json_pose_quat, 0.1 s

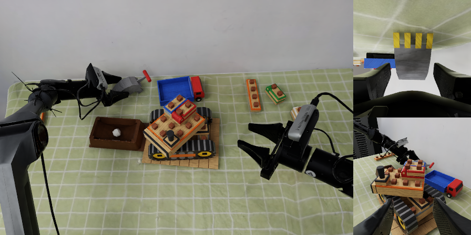R 292 -134 191, 55 81 -20, 83 -56 0, 46. L 566 225 44, 41 -80 -45, 89 46 0, 67. Camera 13 -3 711, 54 5 -84, 1 -100 -5
{"right": {"position": [0.292, -0.134, 0.191], "rotation": [0.297, -0.684, -0.364, -0.558], "gripper": 0.046}, "left": {"position": [0.566, 0.225, 0.044], "rotation": [0.449, 0.442, 0.726, -0.275], "gripper": 0.067}}

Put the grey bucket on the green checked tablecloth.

{"right": {"gripper": 0.045}, "left": {"position": [0.573, 0.216, 0.039], "rotation": [0.448, 0.437, 0.731, -0.272]}}
